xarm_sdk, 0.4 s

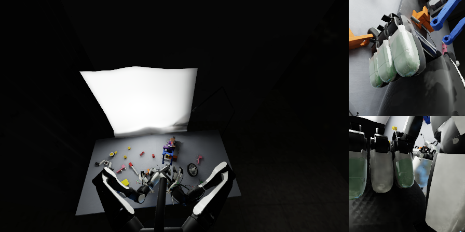R 305 -37 186, 64 -16 -75, -31 -95 -6, 18, tips 44 92 63, 48 52 71, 19 76 -1, 32 72 -13, 47 73 -29. L 325 143 21, 63 37 -68, 52 -86 1, 62, tips 12 -114 68, 17 -29 77, 9 -76 -4, 27 -74 -14, 44 -77 -30. Camera -43 -41 1200, 63 -2 -78, -2 -100 1
right.set_servo_cartesian([304.7, -36.6, 185.7, -175.2, -41.4, -21.5])
right.set_gripper_position(157)
right.move_thumb(44.1, 91.9, 63.4)
right.move_index(47.8, 52.3, 71.2)
right.move_middle(19.3, 76.0, -1.1)
right.move_ring(32.0, 72.2, -13.0)
right.move_little(46.6, 72.7, -28.7)
left.set_servo_cartesian([324.7, 142.9, 21.0, 179.3, -46.9, 31.7])
left.set_gripper_position(569)
left.move_thumb(11.7, -114.1, 67.9)
left.move_index(17.0, -29.1, 76.8)
left.move_middle(9.0, -75.9, -4.3)
left.move_ring(27.2, -74.2, -14.1)
left.move_little(44.4, -77.1, -29.7)

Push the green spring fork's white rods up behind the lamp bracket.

right.set_servo_cartesian([304.7, -36.7, 185.6, -175.3, -41.3, -21.5])
right.set_gripper_position(206)
right.move_thumb(44.1, 91.2, 63.2)
right.move_index(47.8, 52.7, 71.0)
left.set_servo_cartesian([326.3, 142.4, 21.3, 178.5, -47.5, 32.4])
left.set_gripper_position(175)
